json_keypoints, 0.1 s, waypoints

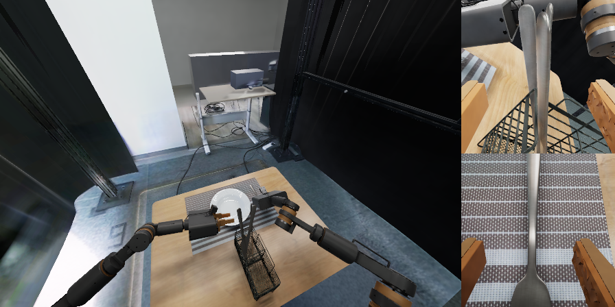R 615 -160 46, 63 22 -74, 33 -94 0, 40. L 426 6 188, 23 -96 -14, -73 -27 63, 45. Base. Camera 145 -1 741, 77 0 -64, 0 -100 0
{"right": {"points": [539.7, -186.3, 134.8, 605.6, -131.2, 45.8, 625.4, -188.0, 45.6]}, "left": {"points": [398.2, 121.3, 205.5, 402.5, -2.9, 208.4, 449.7, 14.6, 167.9]}, "base": [0.0, 0.0, 0.000]}

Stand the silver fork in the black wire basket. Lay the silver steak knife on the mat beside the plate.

{"right": {"points": [550.6, -182.6, 124.0, 618.2, -132.7, 34.6, 634.5, -180.6, 34.6]}, "left": {"points": [403.5, 106.6, 203.3, 407.8, -17.1, 205.7, 452.0, -1.5, 167.7]}, "base": [-0.1, 0.1, 0.000]}
